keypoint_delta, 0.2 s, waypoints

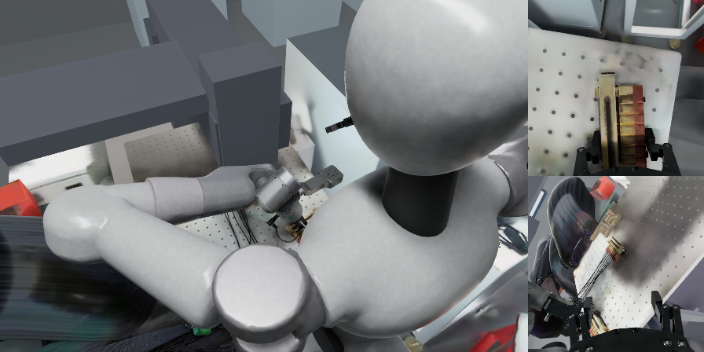R 195 675 754, -93 27 -26, 1 71 70, 70. L 106 798 502, 32 91 25, 60 1 -80, 53. Camera 816, 0 76 65, 100 0 0

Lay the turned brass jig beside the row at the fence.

R500500500500498496500504502 L499470501477500531527500465
